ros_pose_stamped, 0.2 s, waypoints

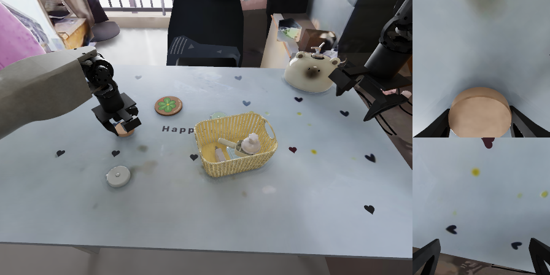R 527 -294 162, 0 0 -100, 96 28 0, 89. L 582 317 15, 1 -1 -100, -70 71 -1, 56. Base. Head 0 51. Camera 159 62 492, 63 0 -78, 0 -100 0
right_pose: {position: {x: 0.5272, y: -0.2940, z: 0.1620}, orientation: {x: -0.599, y: -0.801, z: -0.001, w: 0.001}}
right_gripper: {position: 0.0891}
left_pose: {position: {x: 0.5825, y: 0.3170, z: 0.0148}, orientation: {x: -0.378, y: 0.926, z: -0.004, w: 0.002}}
left_gripper: {position: 0.0558}
base: {forward: 0.0000, left: 0.0000, turn_left: 0.000}
head: {pan: 0.000, tilt: 0.894}

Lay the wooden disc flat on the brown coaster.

right_pose: {position: {x: 0.5272, y: -0.2940, z: 0.1621}, orientation: {x: -0.600, y: -0.800, z: -0.002, w: 0.001}}
left_gripper: {position: 0.0351}
